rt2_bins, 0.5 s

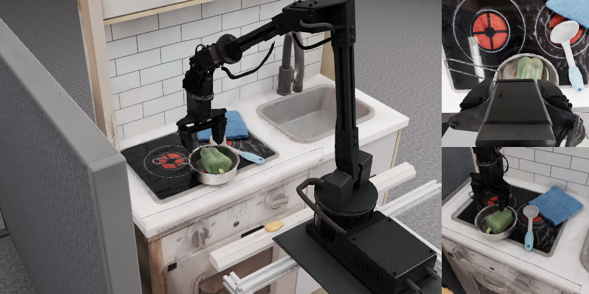R 278 95 73, -2 1 -100, -4 -100 -1, 56. Camera -462 528 651, 69 -44 -57, -54 -84 0

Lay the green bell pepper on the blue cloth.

0 117 121 128 129 128 118 0
